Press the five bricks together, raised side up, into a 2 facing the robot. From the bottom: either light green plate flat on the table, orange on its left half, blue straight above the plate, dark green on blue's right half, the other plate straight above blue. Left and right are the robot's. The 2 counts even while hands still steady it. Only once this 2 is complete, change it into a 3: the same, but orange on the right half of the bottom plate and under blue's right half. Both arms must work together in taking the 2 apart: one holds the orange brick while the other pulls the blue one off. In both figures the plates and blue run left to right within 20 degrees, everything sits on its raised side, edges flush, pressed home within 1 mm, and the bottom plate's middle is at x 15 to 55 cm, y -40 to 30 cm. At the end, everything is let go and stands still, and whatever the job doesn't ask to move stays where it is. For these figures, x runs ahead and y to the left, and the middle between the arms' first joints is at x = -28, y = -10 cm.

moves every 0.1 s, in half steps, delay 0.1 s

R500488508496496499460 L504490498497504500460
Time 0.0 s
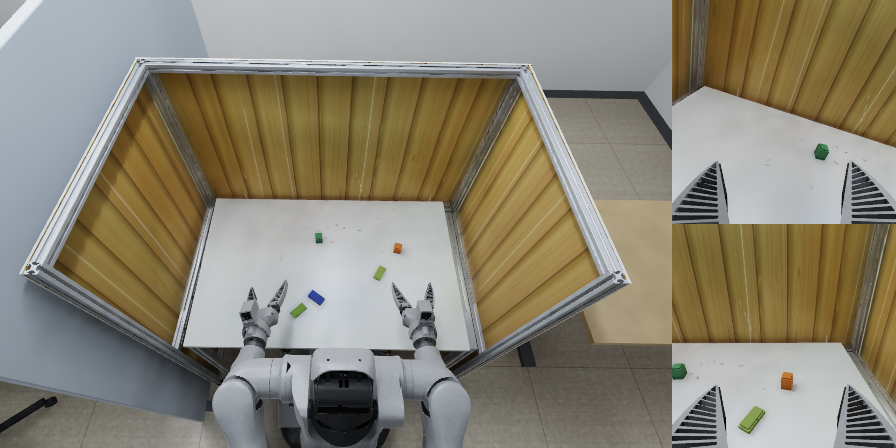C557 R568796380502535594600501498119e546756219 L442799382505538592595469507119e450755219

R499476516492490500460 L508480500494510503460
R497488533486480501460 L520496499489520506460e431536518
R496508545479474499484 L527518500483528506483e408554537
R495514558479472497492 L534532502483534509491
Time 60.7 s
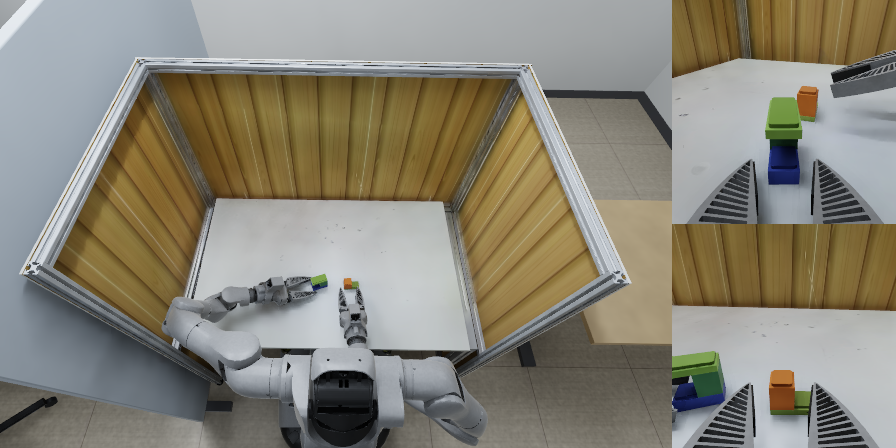C557 R515839391495537593600501506058e586787261 L479850401588538529531500405057e396746345

R501512499e469500469
R501512499500502500500e459500459
R495518487
R497510492
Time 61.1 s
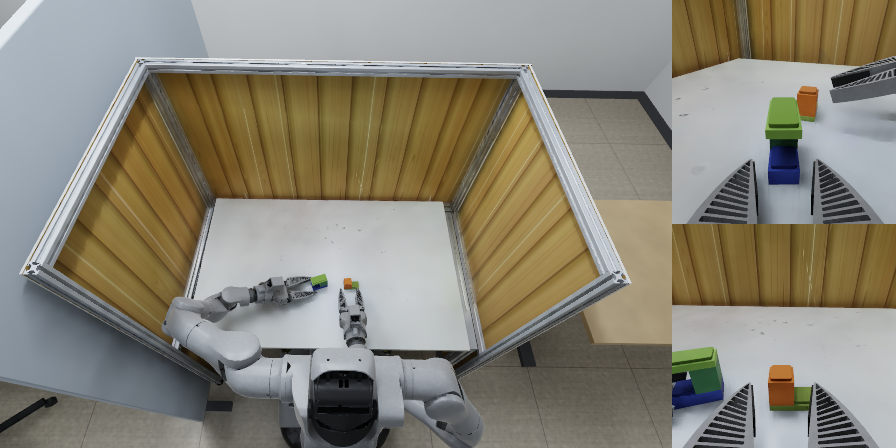C557 R515841391495537593600501504058e581787257 L479850401588538529531500405057e396746345

R501504499e490498490
Re490498490
R498506496
R500504497
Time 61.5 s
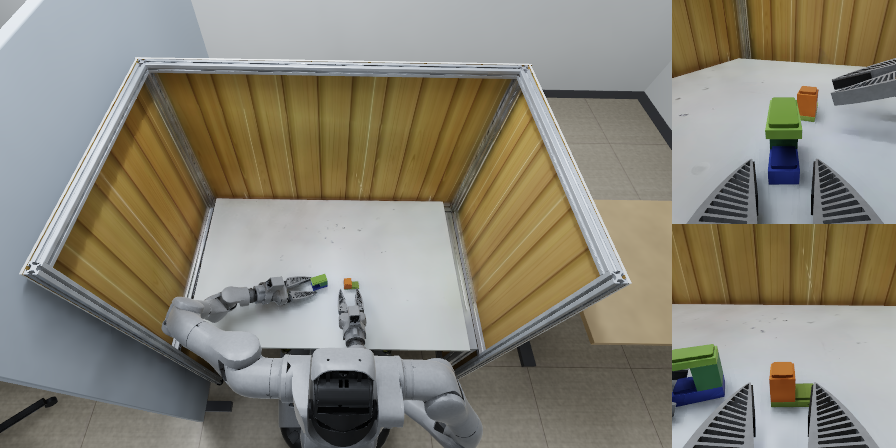C557 R515841391496537593600501504058e580787255 L479850401588538529531500405057e396746345

hold
hold
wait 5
L500500500500500500460
L500500500500500500460
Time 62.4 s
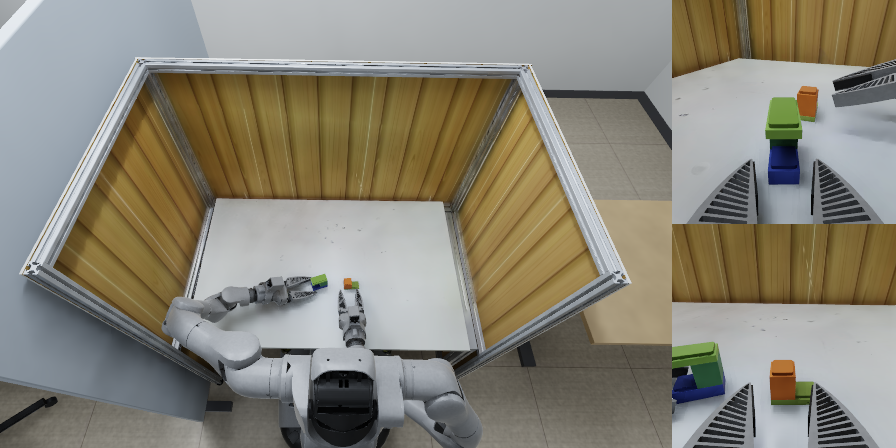C557 R515841391496537593600501505058e580787255 L479850401588538529531500405038e396746345

L500500500500500500462
L500500500500500500470
L500500500500500500470
L500500500500500500470
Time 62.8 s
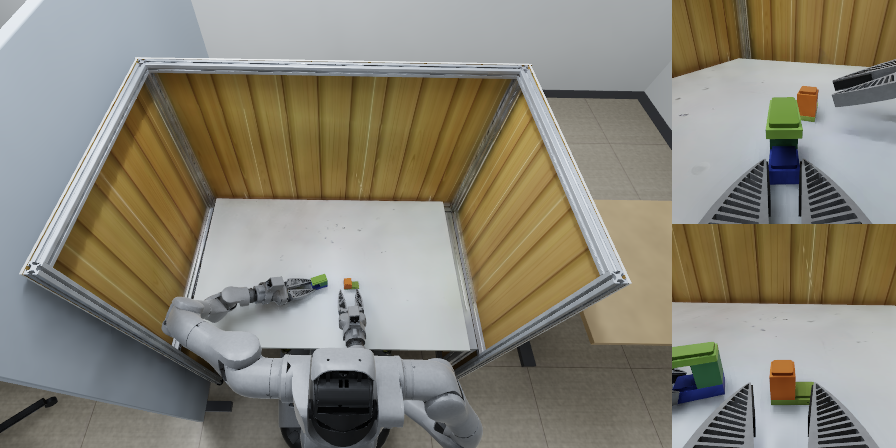C557 R515841391496537593600501505058e580787255 L479850401588538529531499405030e396745345

L500496500
L500492500
L500464500
L500440500
L519414509501504499490
L536404511503508500490
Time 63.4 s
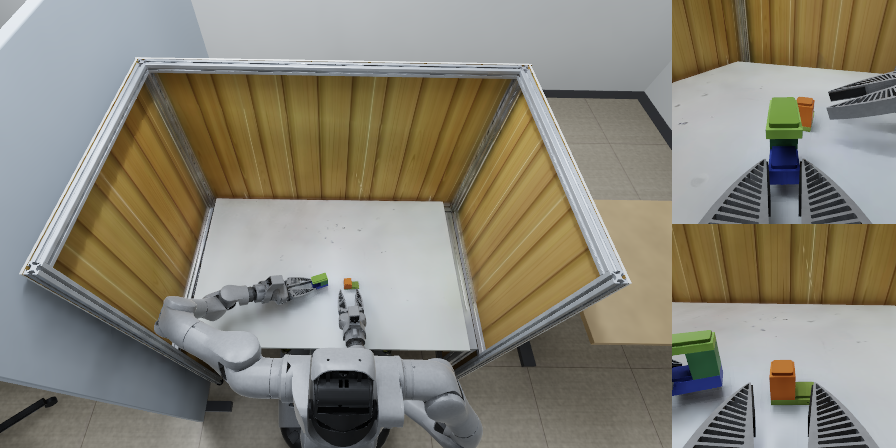C557 R515841391496537593600501505058e580787255 L480843400588538528531498405030e393739344

L557434509503514500490
L568468512503516500490
L578490504501518499490e528512529
L554496501501514499490e518512516
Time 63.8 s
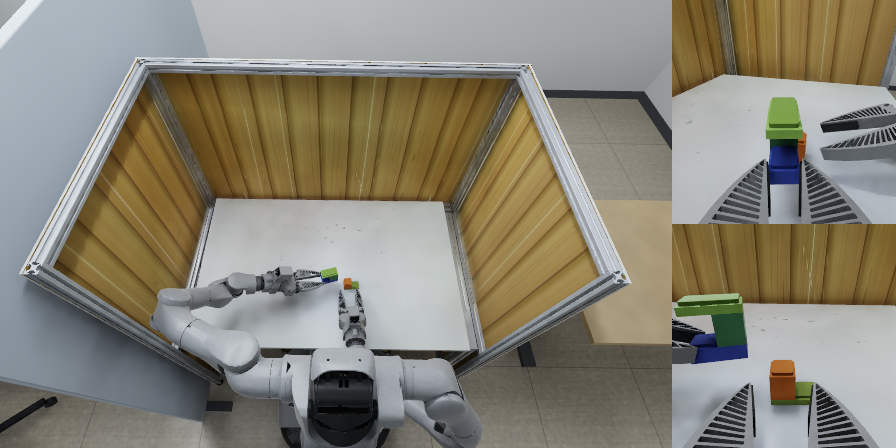C557 R515841391496537593600501505058e580787255 L491832402590537521522500403030e392732346

L545512487499512501490
L552508491499514501490
L557498498500514500490
L547500500500510500490
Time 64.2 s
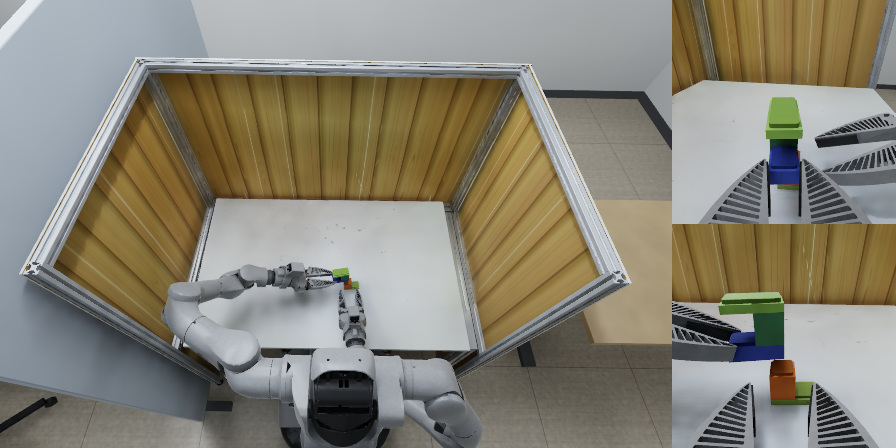C557 R515841391496537593600501505058e580787255 L502833402592537512514500401030e397734351

L535500497500508500490
L527504498500506500490
L520506499500506500490
L518508498
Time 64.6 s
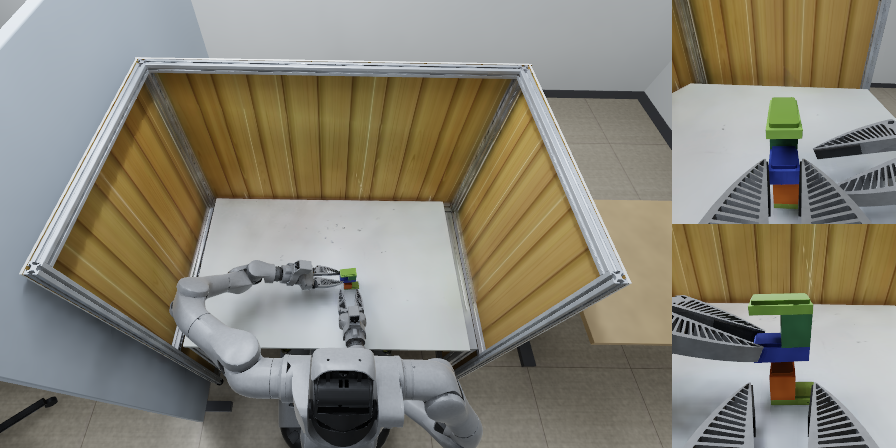C557 R515841391496537593600501505058e580787255 L508833402592538508509500400030e401735355

L515506498
L513504498500504500490
L510502501
L511502500
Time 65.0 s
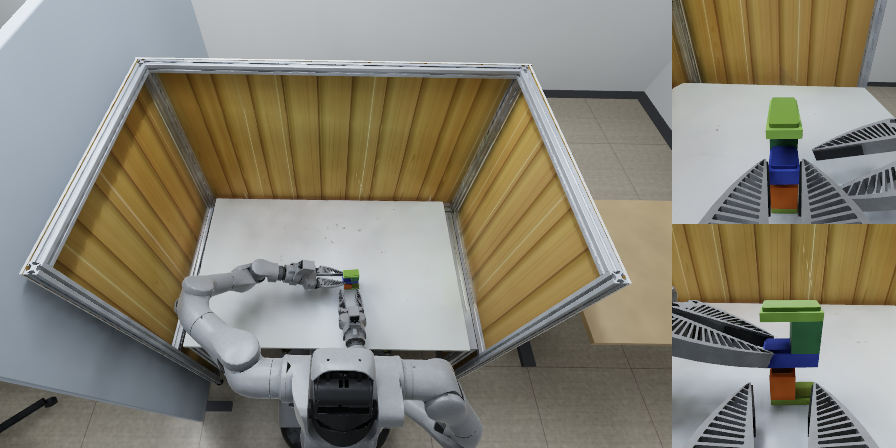C557 R515841391496537593600501505058e580787255 L511834402592538506506500400030e404737356

L513504498500502500490
L508504500
hold
hold
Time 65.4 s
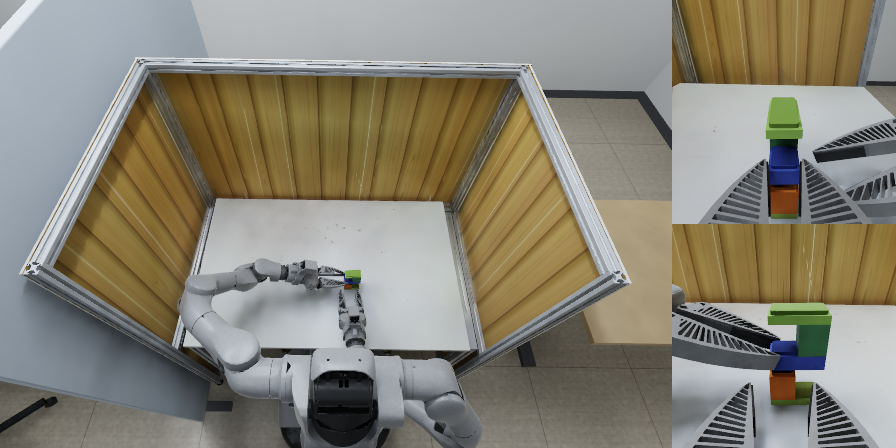C557 R515841391496537593600501505058e580787255 L512835402592538505505500400030e405738357

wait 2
L500500500
L499502501500502500490
L500502500
L500502500
L500502500
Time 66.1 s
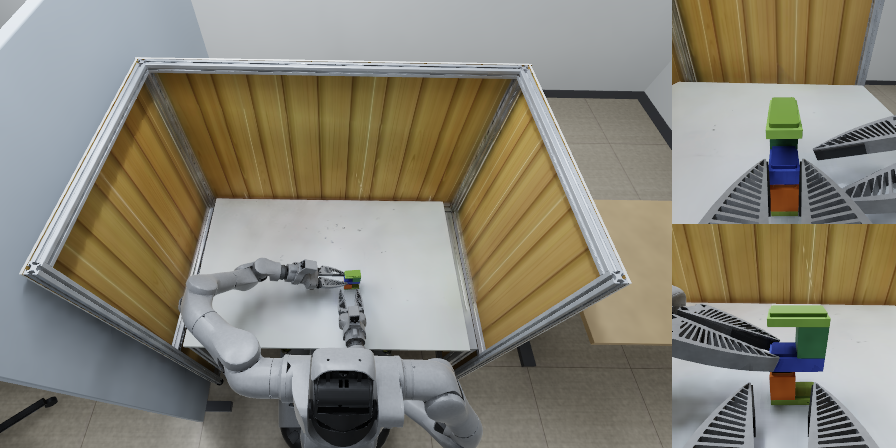C557 R515841391496537593600501505058e580787255 L512836402592538504505500400030e406738357

L500502500
hold
hold
hold
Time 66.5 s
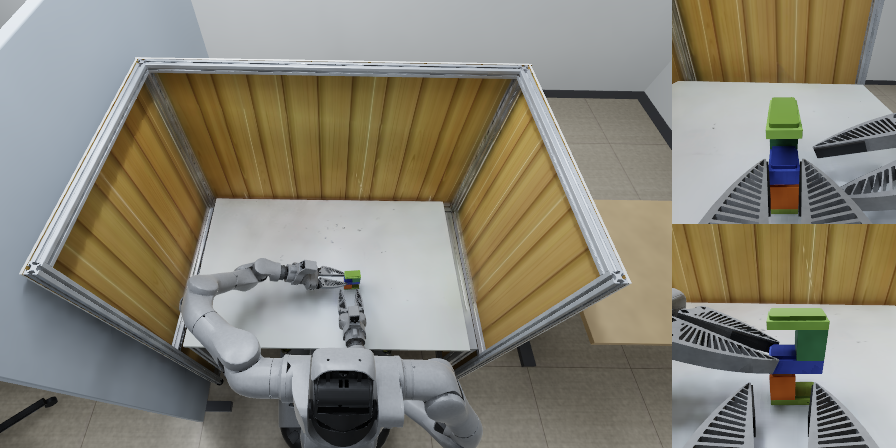C557 R515841391496537593600501505058e580787255 L512837402592538504505500400030e406739357

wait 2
L500500500
L500502500
L500504500
hold
L500504500
L500504500
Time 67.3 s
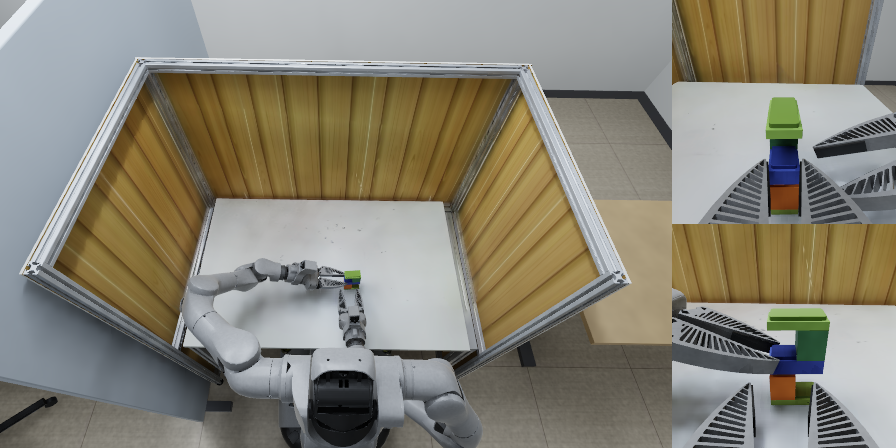C557 R515841391496537593600501505058e580787255 L512837402592538504504500400030e407739357

L500506500
L499506499
L499508499
L499508499
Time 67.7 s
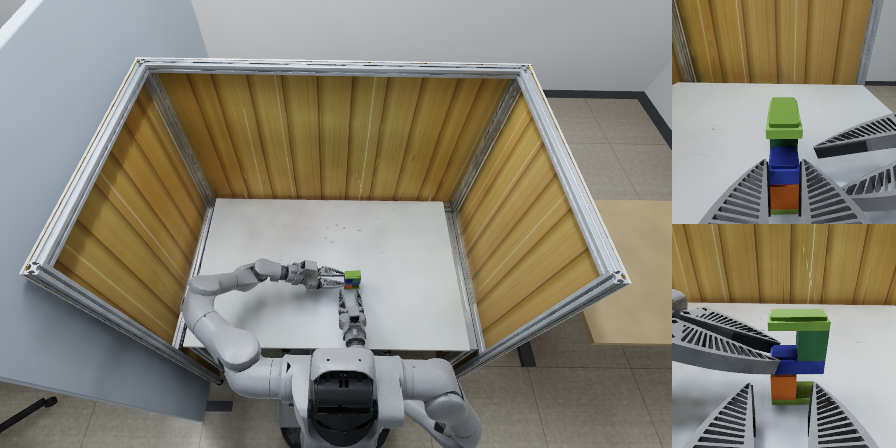C557 R515841391496537593600501505058e580787255 L512837402593538504504500400030e407740357

L499508499
L499506499
hold
hold
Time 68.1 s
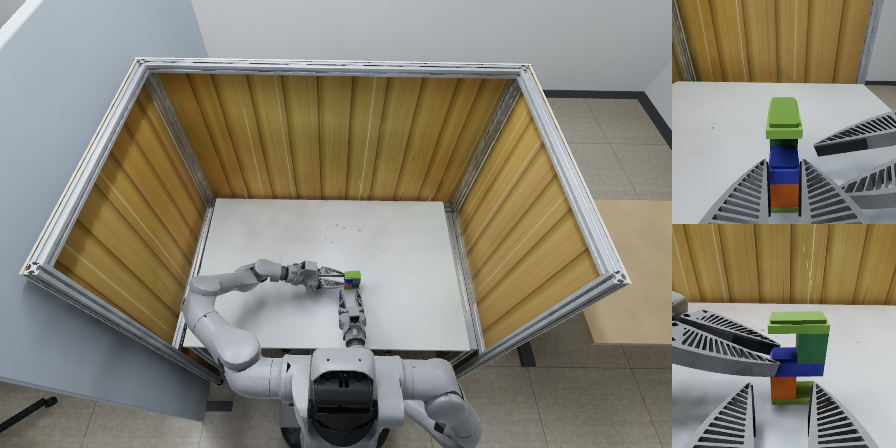C557 R515841391496537593600501505058e579787255 L512838402593538504505500400030e407740357

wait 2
R499510513501500499495
R499520524501500499495
R498510523e473506494
R499504521e470504488
R496512513
